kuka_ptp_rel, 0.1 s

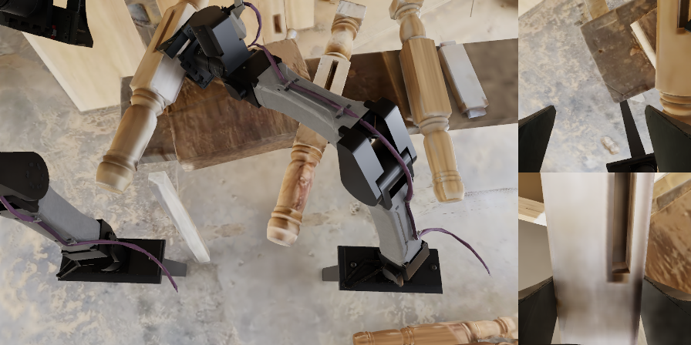R joints 48 126 105 -7 2 78, 407 180 191, 61 63 -48, -16 -49 -86, 66. L joints 8 101 123 -83 13 21, 365 341 311, 51 -15 -85, -27 -96 1, 87. Camera -44 -12 815, 30 0 -95, 3 -100 1

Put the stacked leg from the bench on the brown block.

R: PTP_REL {A1 0.03, A2 0.08, A3 0.15, A4 0.16, A5 0.18, A6 -0.08}
R: GRIP(24.9)
